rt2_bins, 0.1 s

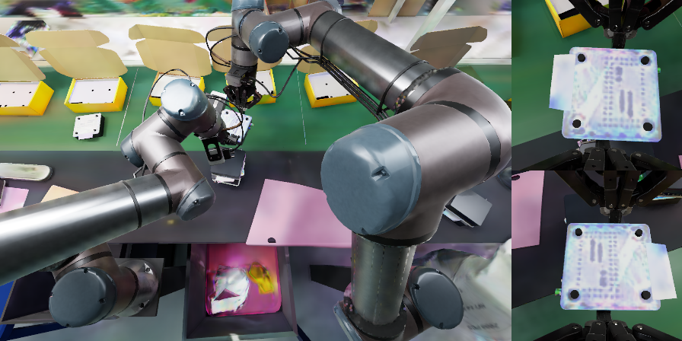R 543 54 153, -28 10 -95, 35 93 0, 0. L 432 110 147, 27 -10 -96, -35 -94 0, 0. Camera 72 5 750, 39 0 -92, 0 -100 0

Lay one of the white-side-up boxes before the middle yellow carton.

0 132 126 127 128 128 124 255 132 127 126 128 128 125 255
